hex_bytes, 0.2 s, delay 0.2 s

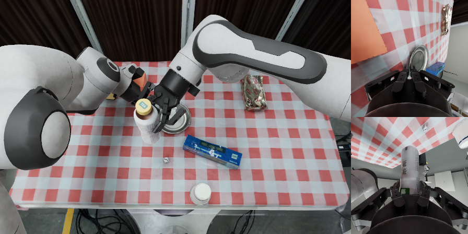R -76 612 268, -59 48 -65, 74 0 -68, 59. L -81 831 411, 66 71 -24, 67 -70 -24, 5. Camera 858, 0 91 42, 100 0 0

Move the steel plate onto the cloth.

84581471F83B802821C5270F8596CC7F56B8931FEE
